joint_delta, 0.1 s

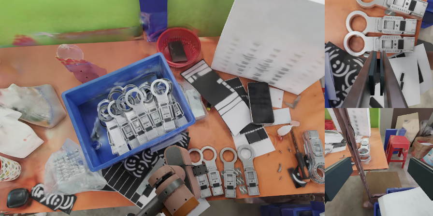R joints 60 -73 -79 -121 20 24 0, 369 -423 126, 93 0 -36, 0 -100 2, 78. L joints -121 -100 133 -82 -24 92 25, 521 55 67, 8 -33 -94, -96 -27 1, 4. Camera 470 145 848, 32 1 -95, 1 -100 0

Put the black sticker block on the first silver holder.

R499500502496501503500500 L463490548570470447478496
